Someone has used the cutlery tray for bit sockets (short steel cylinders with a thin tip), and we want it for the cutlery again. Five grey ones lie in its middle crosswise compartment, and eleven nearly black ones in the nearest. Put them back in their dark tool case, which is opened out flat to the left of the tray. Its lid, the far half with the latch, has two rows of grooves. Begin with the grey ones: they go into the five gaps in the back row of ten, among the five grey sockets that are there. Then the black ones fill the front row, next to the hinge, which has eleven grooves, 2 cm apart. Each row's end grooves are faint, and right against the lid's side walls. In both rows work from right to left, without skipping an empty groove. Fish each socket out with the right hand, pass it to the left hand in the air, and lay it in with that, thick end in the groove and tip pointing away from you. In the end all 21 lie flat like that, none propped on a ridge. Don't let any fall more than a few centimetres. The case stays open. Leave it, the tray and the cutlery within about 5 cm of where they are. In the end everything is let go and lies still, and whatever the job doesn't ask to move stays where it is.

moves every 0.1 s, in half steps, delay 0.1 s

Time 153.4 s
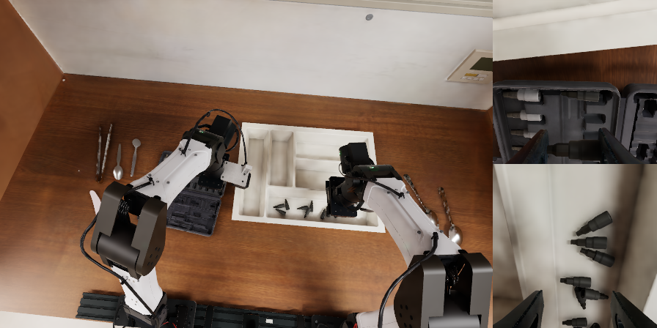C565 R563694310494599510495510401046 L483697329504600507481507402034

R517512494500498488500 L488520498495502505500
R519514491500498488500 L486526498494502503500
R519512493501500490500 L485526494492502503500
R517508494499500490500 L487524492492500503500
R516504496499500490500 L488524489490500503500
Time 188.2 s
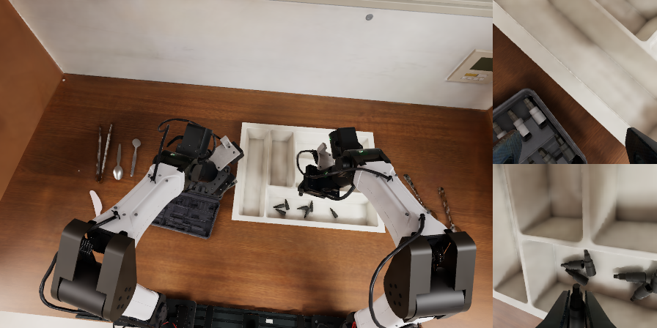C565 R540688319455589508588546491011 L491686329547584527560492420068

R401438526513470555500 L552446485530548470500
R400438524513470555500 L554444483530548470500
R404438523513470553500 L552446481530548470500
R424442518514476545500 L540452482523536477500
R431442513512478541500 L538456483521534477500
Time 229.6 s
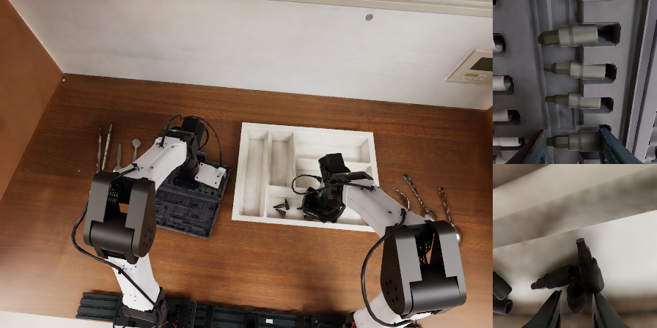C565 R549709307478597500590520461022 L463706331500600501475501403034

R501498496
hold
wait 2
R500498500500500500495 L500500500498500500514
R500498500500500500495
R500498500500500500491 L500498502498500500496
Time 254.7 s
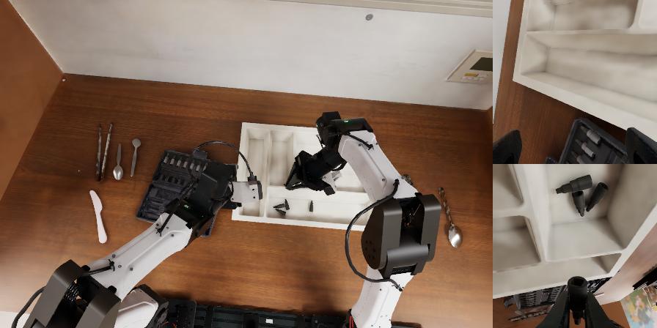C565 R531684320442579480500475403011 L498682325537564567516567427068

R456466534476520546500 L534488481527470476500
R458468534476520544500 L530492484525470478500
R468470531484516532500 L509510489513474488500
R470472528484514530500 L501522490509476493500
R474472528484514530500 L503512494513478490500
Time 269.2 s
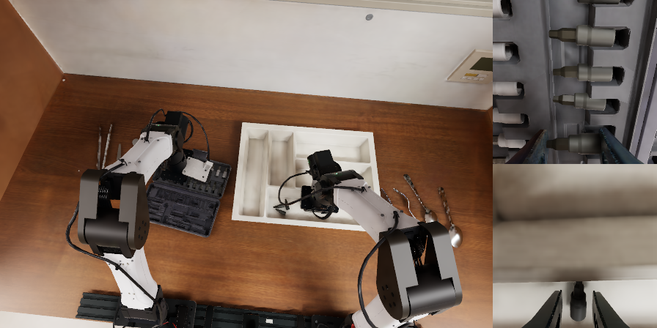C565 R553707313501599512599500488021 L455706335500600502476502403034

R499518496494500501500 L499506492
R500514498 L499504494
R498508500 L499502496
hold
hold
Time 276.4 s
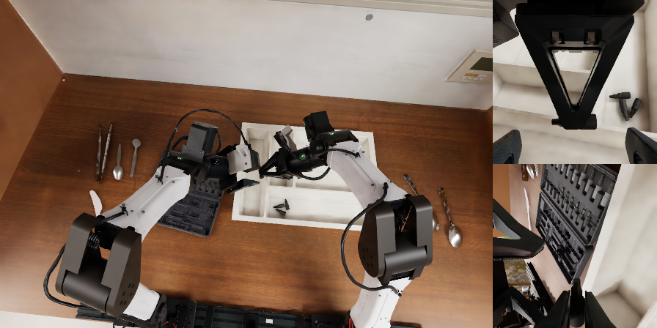C565 R513679327418557495556582515011 L510675327581556516513509401068

hold
hold
L506508501
L510514503
L508516501
L508520503
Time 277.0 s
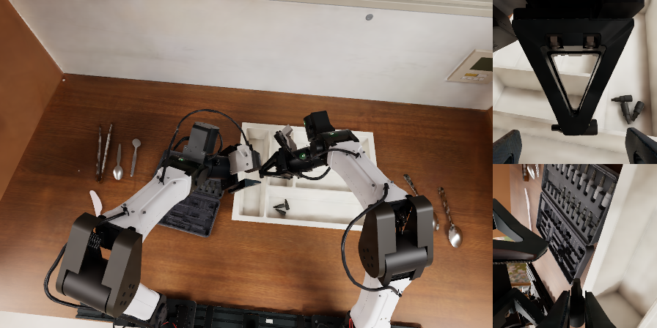C565 R513679327418557496556582515011 L511675327582555517513511401068

L509524505
L511528505494498503500
L509534505495498505500
L507538507493498505500
L505542505491496507500
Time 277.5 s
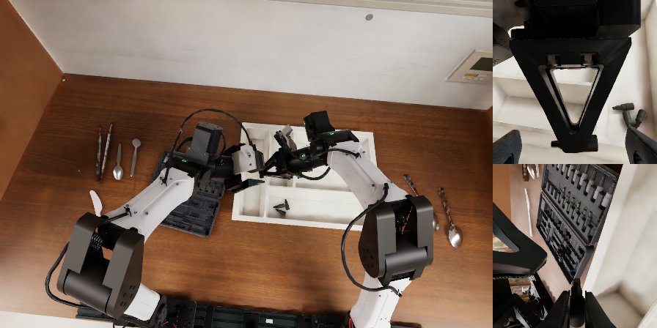C565 R513679327418557496556582515011 L514674327583553517512513402068

L503540508491496507500
L501534506493496507500
L499532508493496507500
L499532508495496505500
L497530508495496505500
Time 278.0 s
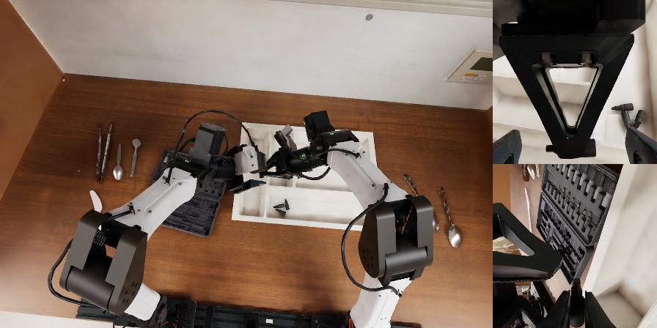C565 R513679327418557496556582515011 L514675327583553517512512402068

L497532506493498505500
L496528503493498505500
L496516503
L498504502
hold
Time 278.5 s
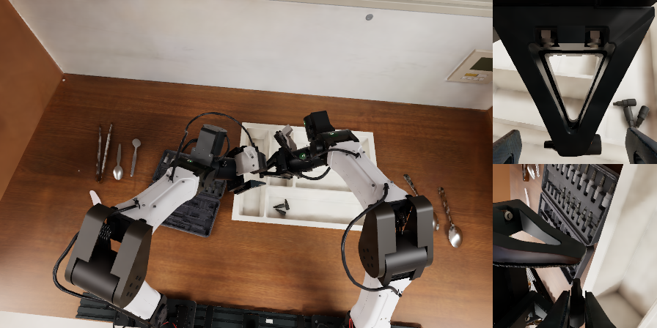C565 R513679327418557496556582515011 L514679328582555516513510401068

hold
hold
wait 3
L500496502502500500495
L500496502502500500495
L500496502502500500490
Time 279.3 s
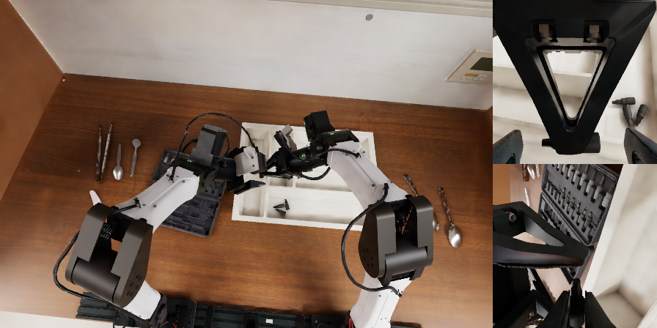C565 R513679327418557496556582515011 L514680328581556516513509401065

L500498502502500500490
L500498502502500500490
L500496502502500500490
L500498502502500500490
L500496502502500500490
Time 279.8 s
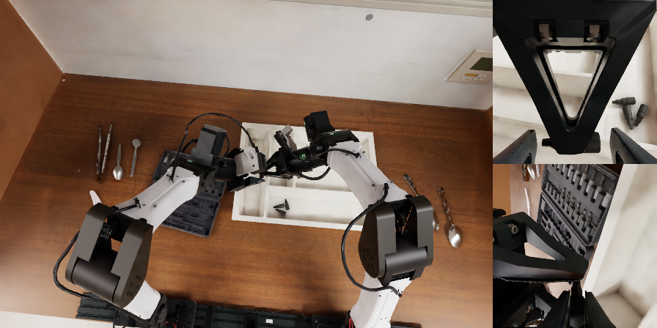C565 R513679327418557496556582515011 L514680328581556516513509401047

L500496502502500500490
L500496502502500500490
L500496502502500500490
L500496500500500500490
L500496500500500500495
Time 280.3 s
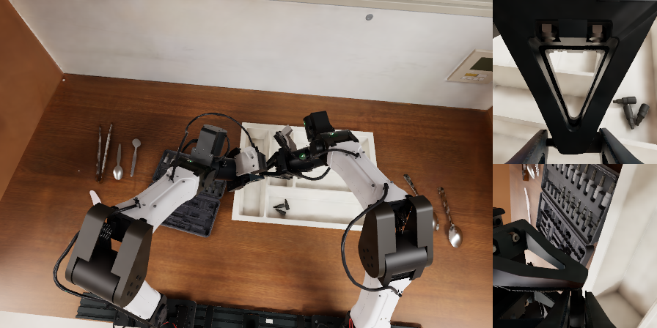C565 R513679327418557495556582515011 L514680328581556516513509401034

L500496500502500500495
L500496500502500500495
L500496500500500500505
hold
hold
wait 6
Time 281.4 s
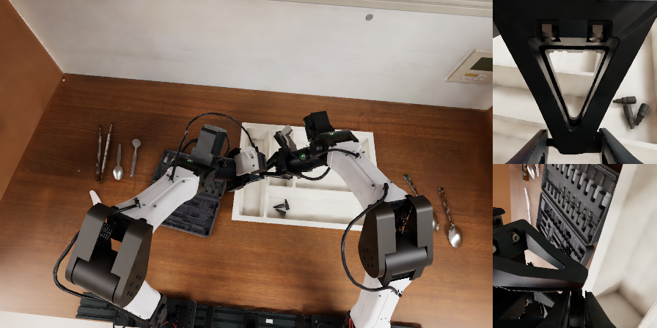C565 R513679327418557495556582515011 L514680328581556516513509401033

hold
hold
R500500500500500500514
R500500500500500500511
R500500500500500500505
hold
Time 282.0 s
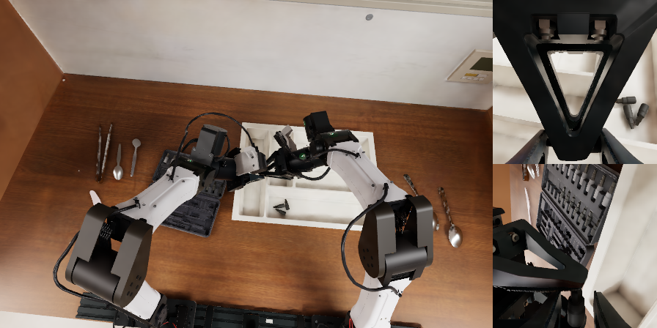C565 R513679327418557495556582515022 L514680328581556516513509401033

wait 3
R512492500 L496502501
R522484501 L490506501
R530484500507490495500 L476510501500502502500
R534482501517482490500 L466514501501502506500
R535492505530472484521 L451516509504504514500
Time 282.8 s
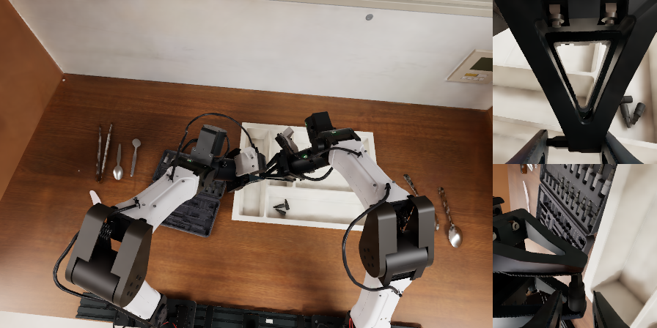C565 R514678325419558491557581514022 L513680327581557515513508401033

R531506508535464479521 L449514509504506518500
R531518508537460475510 L445512513509510523500
R531530508535458473500 L440516516510510527500
R529540502532458471500 L436522519510512531500
R529542502530458470500 L434528521511512533500
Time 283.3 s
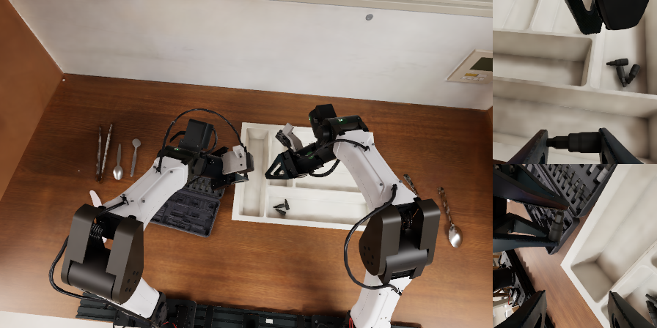C565 R520675323429570487560569540042 L502681327573568511509507401033

R526540498528456470500 L434536521509514533500
R522540497528456470500 L430546518505514536500
R522542495528456468500 L429550516503514536500
R523540493526456468500 L429548516503514536500
R523536489526456468500 L429546516501512536500
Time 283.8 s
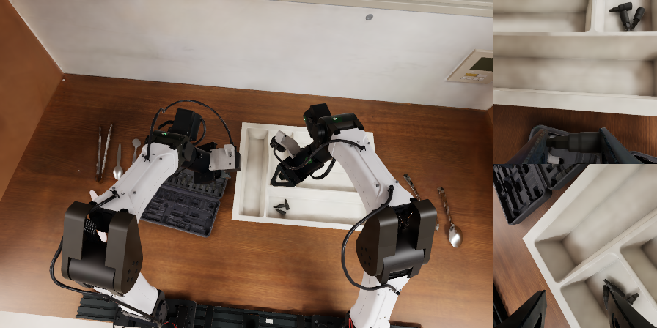C565 R524679321446583485557549566042 L490683330558581509500512401033

R524532487526456468500 L427546514499512536500
R526530482524456466500 L425546514499512536500
R526524486528456468500 L425548512499512538500
R527522488528456468500 L425548512497512539500
R526520486528458468500 L425548510495512539500
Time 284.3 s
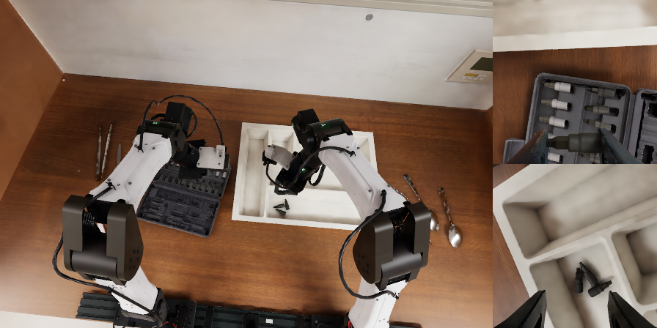C565 R527685318466593487543527586042 L477686332540591508491513401033

R527522488526458468500 L423548511495512537500
R526522486526458466500 L420550509495512537500
R527524488526458466500 L422550507495510537500
R527524488526458466500 L426550504493510537500
R529524490524458466500 L432548501493510535500
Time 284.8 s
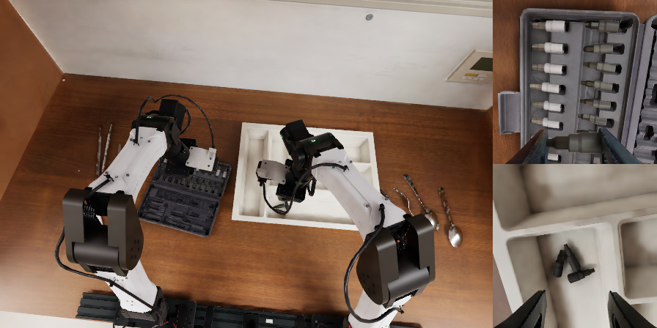C565 R529689315485599499522505597042 L465689335521598508483511402033

R529522490523458465500 L436546503492510533500
R527522490523460465500 L440546502492508529500
R525520491522462467500 L446546501491506523500
R524514495515472474500 L457540498492504517500
R522514497511478478500 L465540497492502513500
